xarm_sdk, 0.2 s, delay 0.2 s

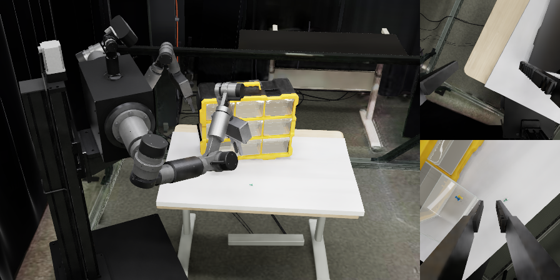R 449 -18 139, 28 1 -96, 34 -93 9, 19. L 392 401 139, 30 1 -95, 2 -100 0, 92. Camera -256 -1453 1286, 31 76 -56, 93 -38 0
right.set_servo_cartesian([449.3, -17.6, 139.2, 174.6, -15.6, 21.6])
right.set_gripper_position(178)
left.set_servo_cartesian([392.5, 401.1, 138.7, -180.0, -17.4, 1.3])
left.set_gripper_position(850)

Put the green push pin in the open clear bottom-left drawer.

right.set_servo_cartesian([475.0, -58.1, 100.8, 180.2, -9.1, -9.5])
right.set_gripper_position(183)
left.set_servo_cartesian([392.5, 401.0, 138.7, -180.0, -17.4, 1.4])
